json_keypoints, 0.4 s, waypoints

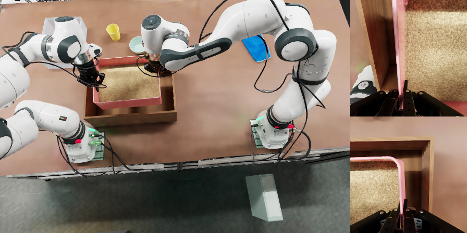R 233 69 232, -1 1 -100, 0 -100 -1, 5. L 173 380 231, -37 -2 -93, 3 -100 1, 5. Camera -315 15 1187, 31 -1 -95, -7 -100 -1
{"right": {"points": [234.3, 68.3, 352.1, 233.2, 81.9, 232.2, 233.3, 57.1, 231.9]}, "left": {"points": [216.9, 382.6, 343.0, 173.3, 367.6, 231.5, 172.5, 392.5, 231.2]}}

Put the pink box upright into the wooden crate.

{"right": {"points": [244.3, 78.4, 346.1, 244.0, 88.7, 226.1, 243.8, 68.7, 226.0]}, "left": {"points": [230.8, 391.0, 342.8, 191.8, 380.6, 229.4, 191.7, 400.9, 229.3]}}
